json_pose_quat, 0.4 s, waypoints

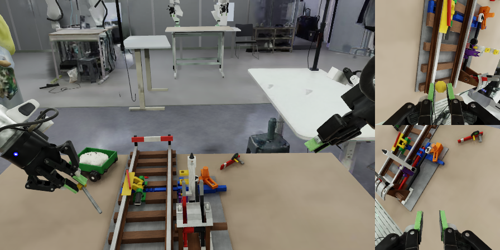R 442 -318 240, 21 65 -73, 57 -69 -45, 25. L 404 225 164, 14 -63 -77, 26 -72 64, 18. Camera -108 -34 557, 90 1 -43, 1 -100 -1
{"right": {"position": [0.442, -0.318, 0.240], "rotation": [0.306, -0.897, -0.247, -0.202], "gripper": 0.025}, "left": {"position": [0.404, 0.225, 0.164], "rotation": [0.341, 0.928, 0.147, 0.023], "gripper": 0.018}}

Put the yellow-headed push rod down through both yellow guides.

{"right": {"gripper": 0.024}, "left": {"position": [0.427, 0.154, 0.205], "rotation": [0.321, 0.937, -0.041, 0.135], "gripper": 0.000}}
